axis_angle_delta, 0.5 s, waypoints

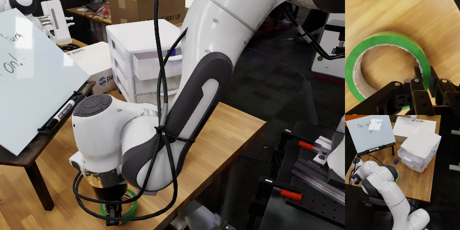R 497 429 20, -1 0 -100, -64 77 1, 14. Camera 189 676 599, 42 -70 -57, -86 -51 0

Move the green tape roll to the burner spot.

position: -0.2 -0.2 -0.4; gripper: 4.2
